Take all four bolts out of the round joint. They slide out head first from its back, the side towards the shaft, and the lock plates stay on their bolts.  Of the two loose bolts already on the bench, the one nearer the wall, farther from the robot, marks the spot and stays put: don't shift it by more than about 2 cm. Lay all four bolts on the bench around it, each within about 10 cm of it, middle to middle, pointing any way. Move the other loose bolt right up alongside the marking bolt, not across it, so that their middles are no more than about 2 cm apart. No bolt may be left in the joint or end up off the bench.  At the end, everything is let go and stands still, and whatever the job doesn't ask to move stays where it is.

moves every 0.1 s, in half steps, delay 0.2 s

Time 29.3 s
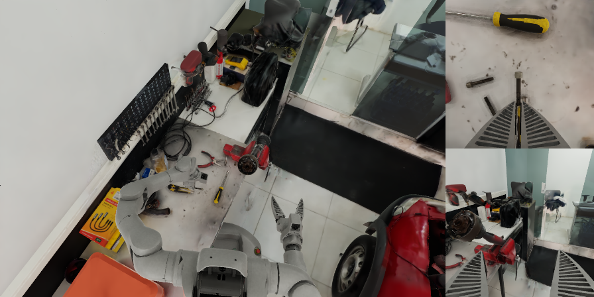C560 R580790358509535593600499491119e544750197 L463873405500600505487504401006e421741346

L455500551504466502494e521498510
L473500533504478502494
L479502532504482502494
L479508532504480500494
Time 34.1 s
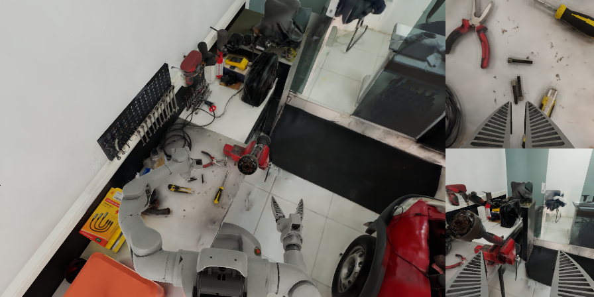C560 R580790358509535593600499491119e544750197 L462863417502599512508512401022e420738348

L562426514508540495500
L561426510508538497500
L563426512510538497500
L563426510508540495500
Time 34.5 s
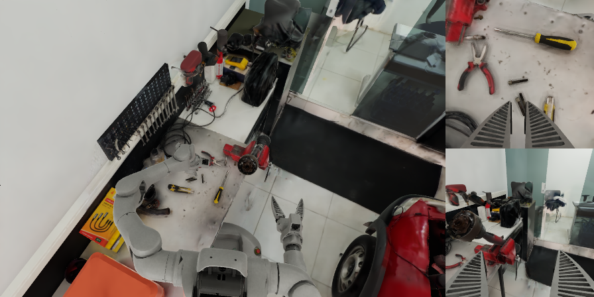C560 R580790358509535593600499491119e544750197 L475850418508599515482516403022e417731348

L561428508508540495500
L561426510508540497500
L561428508508540497500
L565426510508540497500
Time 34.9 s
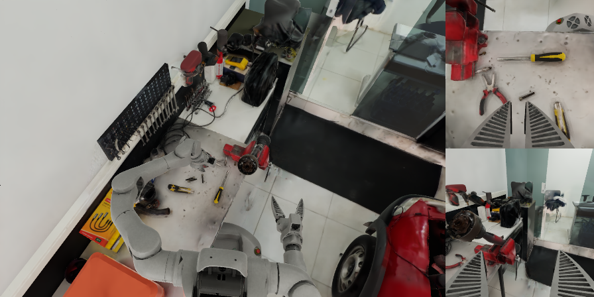C560 R580790358509535593600499491119e544750197 L486838418515598515459520411022e417725350

L565428508508540497500e516448515
L563428510508540495500e520444516
L566418516510538495500
L565422512510538495500
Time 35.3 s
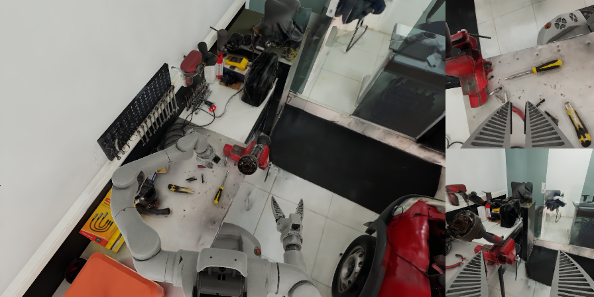C560 R580790358509535593600499491119e544750197 L500823419522597514434525429022e420717352

L565428506508540495500
L565428506506540497500e542452516
L565428504506540497500e550446515
L567420509510538495500
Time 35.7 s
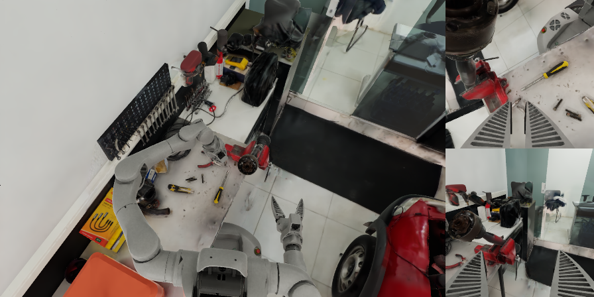C560 R580790358509535593600499491119e544750197 L511812419527596511420529447022e425710354

L567424509510538495500
L567428503508540495500
L566428501506540497500e585454508
L566430501506540497500e603452504
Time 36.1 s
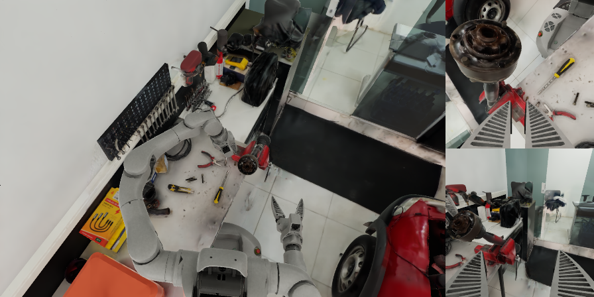C560 R580790358509535593600499491119e544750197 L524798420533594507410534472022e437702357

L567440503508536495500
L560464496506528497500
L544484494504518498500
L527504491502510500500
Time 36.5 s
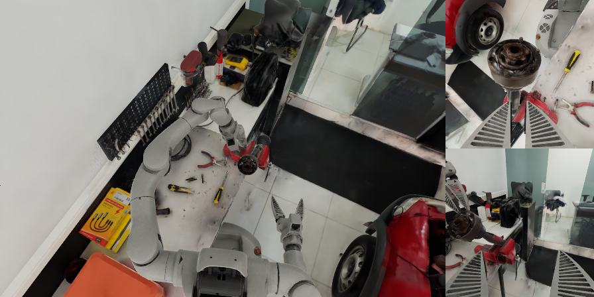C560 R580790358509535593600499491119e544750197 L536787420536593502407536497022e454697357

L515518492e520494496
L509524493e512492497
L510506499
L510504497
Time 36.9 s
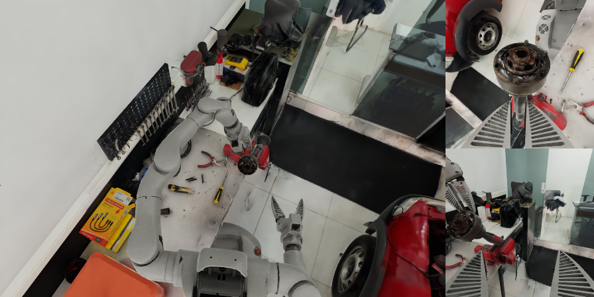C560 R580790358509535593600499491119e544750197 L539791419536593501407536499022e460697357

L508508495
L504510498
L502512500
L502512498
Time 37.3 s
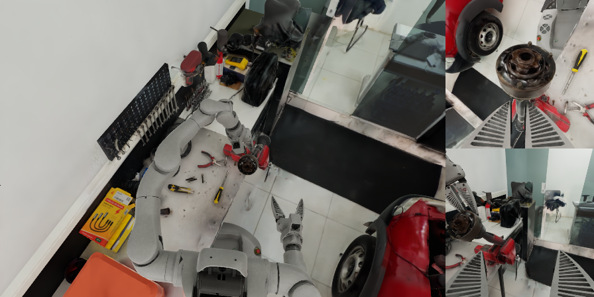C560 R580790358509535593600499491119e544750197 L541792418537593501407537500022e461697357

L502512498e500490498
L500510500e502488498
L504494502
L504494500
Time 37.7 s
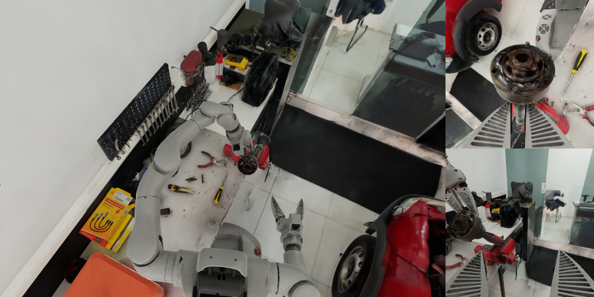C560 R580790358509535593600499491119e544750197 L540795417536593501407536499022e461697357

hold
hold
hold
hold
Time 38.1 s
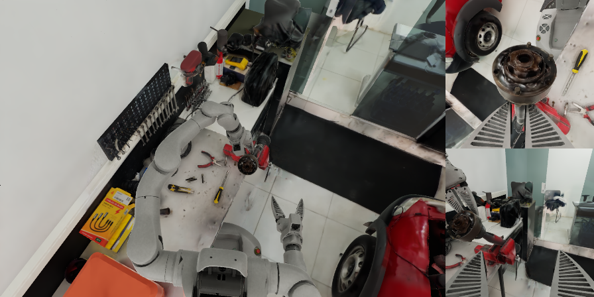C560 R580790358509535593600499491119e544750197 L541794417536593501407536500023e461696357

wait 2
L500498500
L500496498
L500498498
L500500498
L500500496
hold
L500500500
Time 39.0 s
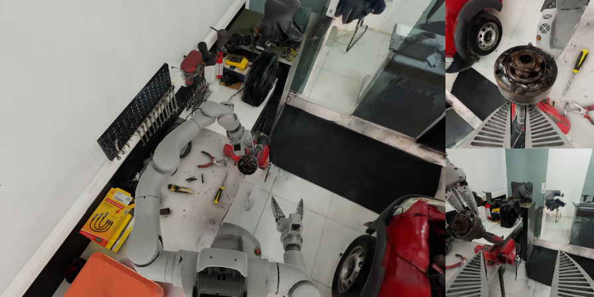C560 R580790358509535593600499491119e544750197 L541794417536593501407536500022e460696357

hold
hold
hold
hold
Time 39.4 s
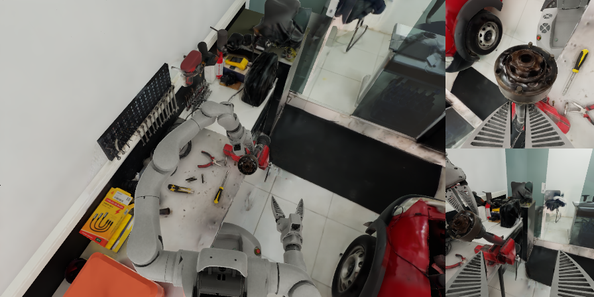C560 R580790358509535593600499491119e544750197 L541794417536593501407536500023e460695357

L500500500500500500483
L498500500500500500483
L502500500500500500494
L502500500500500500495
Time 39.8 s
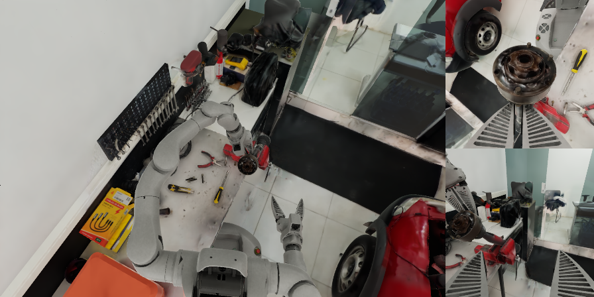C560 R580790358509535593600499491119e544750197 L541794417536593501407536500011e460695357

hold
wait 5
L503508506497490492490
L505516514492482485490
L506524520490476479490
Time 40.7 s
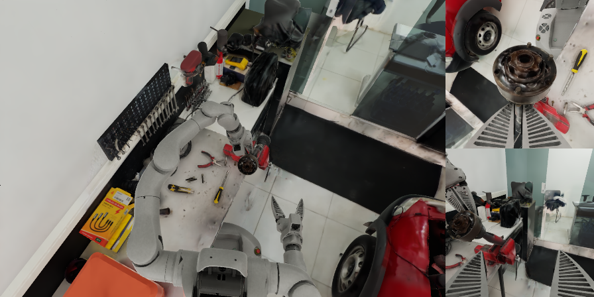C560 R580790358509535593600499491119e544750197 L541795417539592501408539496011e457697357

L506526521490472477490
L506528521487470475490
L504528524487470475490
L504532524487470475490
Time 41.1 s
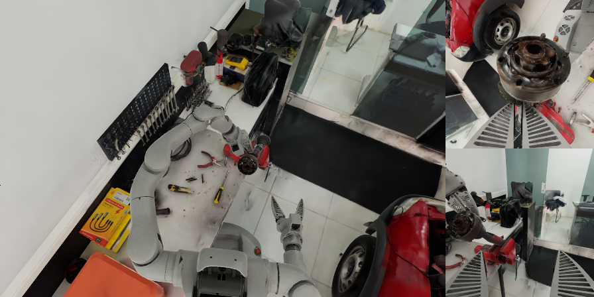C560 R580790358509535593600499491119e544750197 L543799421551586503417551479011e449702358

L504532524487470475490
L482534524490472479490
L460540524490476483490
L439540518495484494490
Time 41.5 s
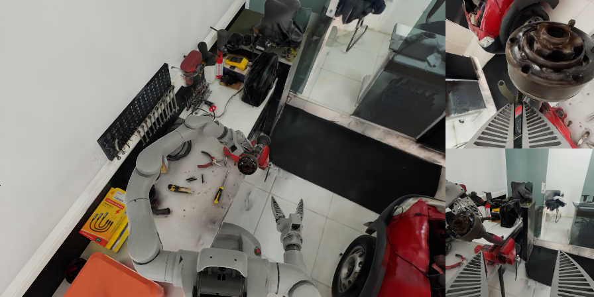C560 R580790358509535593600499491119e544750197 L544805426566574509435563458011e439709358

L429540509500492504490
L424538508503494508490e448514487
L424540508503492510490e446514483
L426550501503490512490
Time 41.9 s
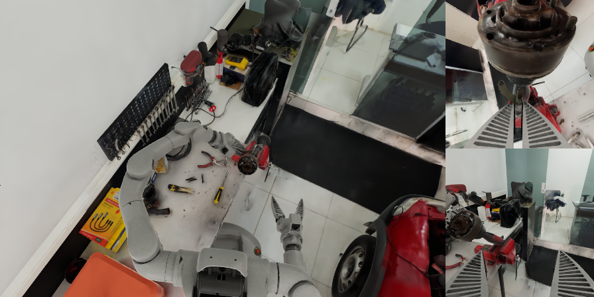C560 R580790358509535593600499491119e544750197 L533810428566574513438563454011e431712356

L428550499505490512490
L450532501505492508490
L448532503503492508490
L438540504505492512490
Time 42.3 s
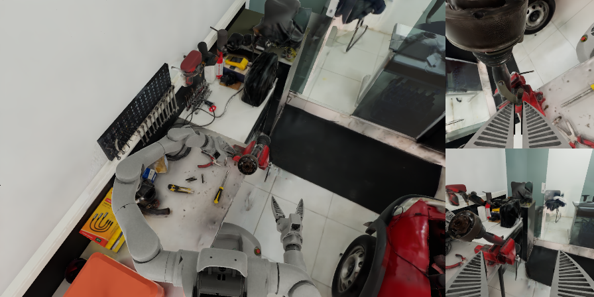C560 R580790358509535593600499491119e544750197 L522817428561577519437561452011e422714353

L428546503505490514490
L452528501505494508490
L452530501505494508490
L440540502505492512490
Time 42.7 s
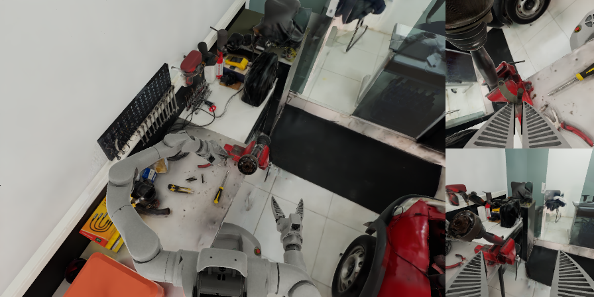C560 R580790358509535593600499491119e544750197 L511824428555580524436559451011e416714351

L430546501505490512490
L452528503503492508490e474514484
L450530501503492508490e476516484
L437544496505492512490
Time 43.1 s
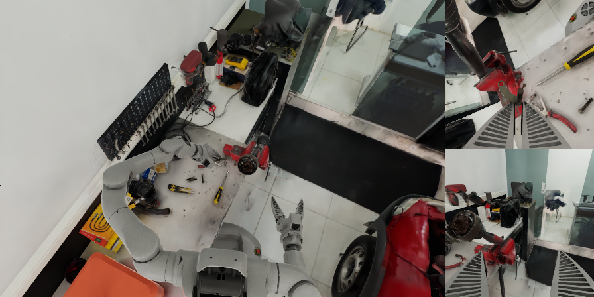C560 R580790358509535593600499491119e544750197 L501830429549582529435556449011e412716348

L427548497505490514490
L454528501503492508490
L452528501503494508490
L440538502505492510490
